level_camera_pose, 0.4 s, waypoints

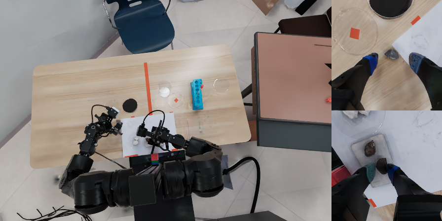R -61 978 91, -23 97 5, 27 2 96, 19. L -257 974 178, 26 88 39, 83 0 -56, 50. Camera 1015, 0 97 23, 100 0 0
R485745273477597505527502596019 L436743295526588539583500444050

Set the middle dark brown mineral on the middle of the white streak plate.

R485745270476597501509501600000
